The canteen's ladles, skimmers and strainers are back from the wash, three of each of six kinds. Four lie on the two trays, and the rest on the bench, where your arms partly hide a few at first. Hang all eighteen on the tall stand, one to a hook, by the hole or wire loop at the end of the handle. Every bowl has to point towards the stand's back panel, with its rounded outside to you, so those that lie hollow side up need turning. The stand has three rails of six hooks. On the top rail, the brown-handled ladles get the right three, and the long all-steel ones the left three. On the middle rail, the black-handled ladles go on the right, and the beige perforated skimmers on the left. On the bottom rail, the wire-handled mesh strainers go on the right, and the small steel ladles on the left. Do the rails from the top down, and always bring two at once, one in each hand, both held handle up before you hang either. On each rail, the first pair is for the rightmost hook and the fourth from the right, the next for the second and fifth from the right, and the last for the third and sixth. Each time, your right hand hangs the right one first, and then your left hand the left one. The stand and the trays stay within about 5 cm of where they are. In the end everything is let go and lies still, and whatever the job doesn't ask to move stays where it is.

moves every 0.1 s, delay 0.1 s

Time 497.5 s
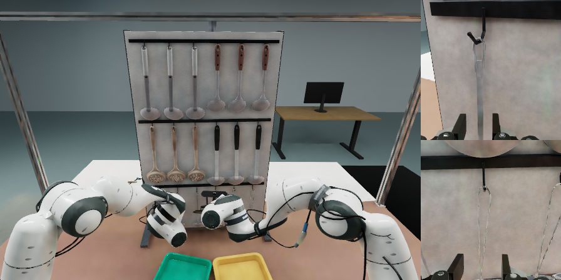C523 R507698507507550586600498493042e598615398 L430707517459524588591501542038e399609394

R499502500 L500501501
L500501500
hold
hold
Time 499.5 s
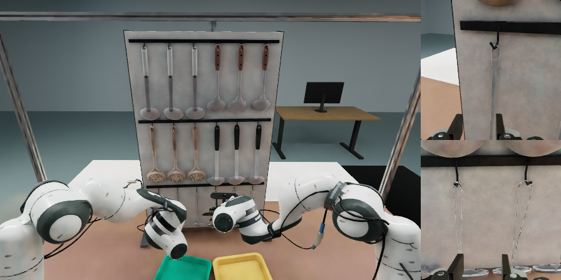C523 R518695499506551586600497495042e605606389 L433701498459523589591502541037e395602383

R521494486 L493491480
R520494487 L493491481499498498500
R520495486 L493491481499498498500
R519495487 L494492483499498498500
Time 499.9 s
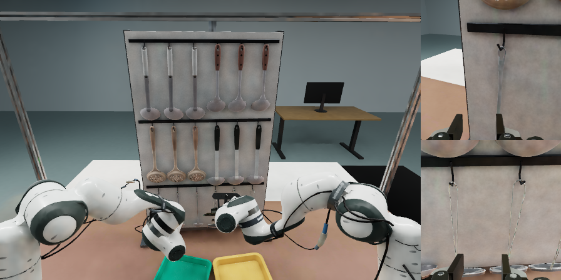C523 R520694498506551586600497495042e606605387 L432700496460523589591502541037e393601381

R517495488 L495494485499498498500
R516496490 L497495488499498498500
R514496491 L498496489499498498500
R514497491 L499497490499498498500
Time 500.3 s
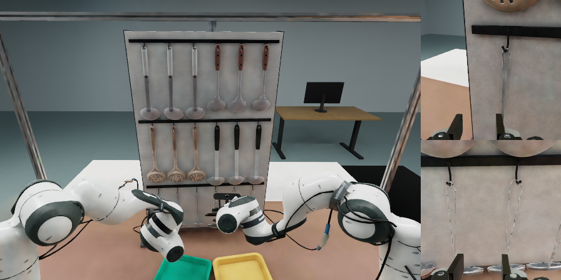C523 R521694497506551586600497495042e607604386 L431699494460523589591502541037e392600380

R514497491 L499497490499498498500
R512497491 L499496492
R509497493 L499496494
R505498495 L498497497
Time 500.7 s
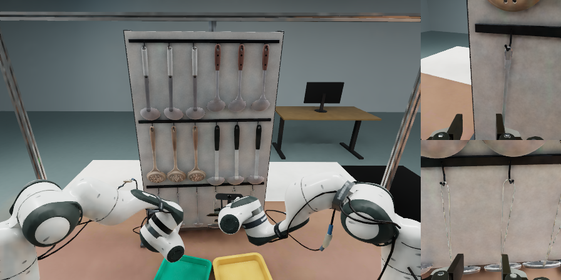C523 R524693496506551586600498494042e608603384 L431699492459524588591501542037e392599379

R501499498 L498499499
hold
R497502502
R497502502 L501501502
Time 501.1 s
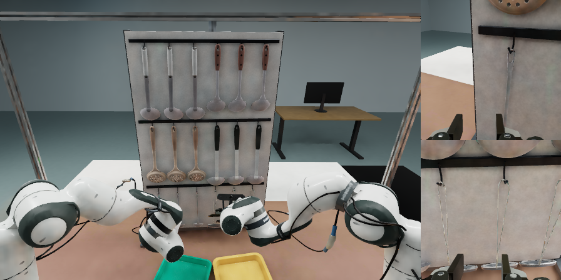C523 R525693494507550586600498494042e609602383 L431698492459524588591501542037e391599378

R497502502 L501501502
R497502502 L501501502
R497502502 L501501502
R497502502 L501501502
R497502502 L501501502
R497502502 L501501502
R497502502 L501501502
R497502502 L501501502
R498501503 L501501502
R498500502 L501501502
R499500502 L501501502
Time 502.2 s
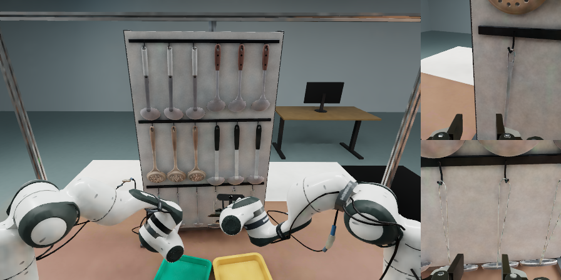C523 R524693495506551586600498494042e608602383 L431698492459524588591501542037e391599378

L501501502
L500502501
L500502501
L500502501
L500502501
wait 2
